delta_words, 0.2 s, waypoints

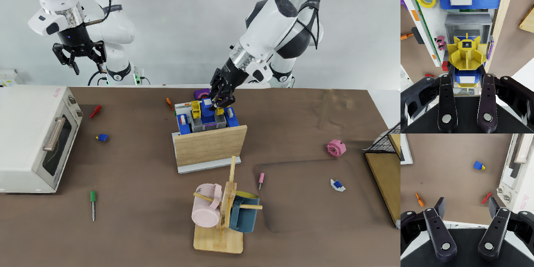R -341 540 625, 0 100 -1, -99 0 -13, 68. L 49 597 549, -46 88 -9, 19 0 -98, 40. Camera 884, 2 81 58, 100 -2 0

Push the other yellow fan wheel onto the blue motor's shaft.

R tipaway 0 open 1 L right 2 down 7 away 1 tipaway 0 close 40
